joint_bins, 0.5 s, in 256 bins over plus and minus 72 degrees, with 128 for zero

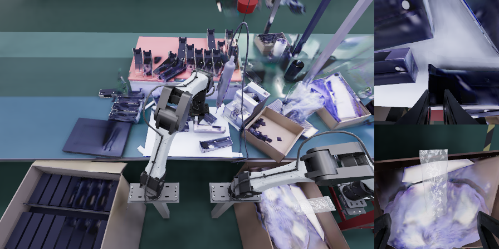R joints -94 125 89 -48 -1 -8, -24 -604 10, 1 -12 -99, -100 -8 0, 97. L joints -28 127 105 -82 4 -27, 322 -14 67, -24 5 -97, -1 -100 -5, 18. Camera -197 44 843, 54 -2 -84, -1 -100 1

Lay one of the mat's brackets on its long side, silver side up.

128 128 128 128 128 128 254 128 129 128 128 128 129 11
